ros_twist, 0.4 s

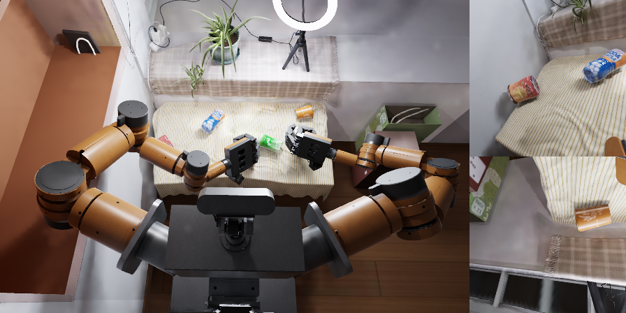R 475 -314 133, 82 -21 -53, -50 -71 -50, 69, tips -91 -67 154, -123 -148 151, -95 -163 151, -37 -90 43, -19 -109 34. L 365 14 163, 48 54 -69, 84 -51 18, 118, tips -95 57 161, -154 182 141, -129 204 139, -37 91 42, -19 109 34. Camera -221 3 1391, 42 0 -91, 1 -100 1

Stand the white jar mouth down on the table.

right_twist: {linear: {x: -0.035, y: -0.041, z: -0.098}, angular: {x: -0.23, y: -0.35, z: 0.18}}
right_gripper: {position: 0.068}
right_thumb: {thumb_x: 0.000, thumb_y: 0.000, thumb_z: 0.000}
right_index: {index_x: -0.002, index_y: -0.002, index_z: 0.001}
right_middle: {middle_x: -0.001, middle_y: -0.002, middle_z: 0.002}
right_ring: {ring_x: 0.000, ring_y: 0.000, ring_z: 0.000}
right_little: {little_x: 0.000, little_y: 0.000, little_z: 0.000}
left_twist: {linear: {x: 0.000, y: 0.000, z: 0.000}, angular: {x: 0.00, y: 0.00, z: 0.00}}
left_gripper: {position: 0.118}
left_thumb: {thumb_x: 0.000, thumb_y: 0.000, thumb_z: 0.000}
left_index: {index_x: 0.000, index_y: 0.000, index_z: 0.000}
left_middle: {middle_x: 0.000, middle_y: 0.000, middle_z: 0.000}
left_ring: {ring_x: 0.000, ring_y: 0.000, ring_z: 0.000}
left_little: {little_x: 0.000, little_y: 0.000, little_z: 0.000}
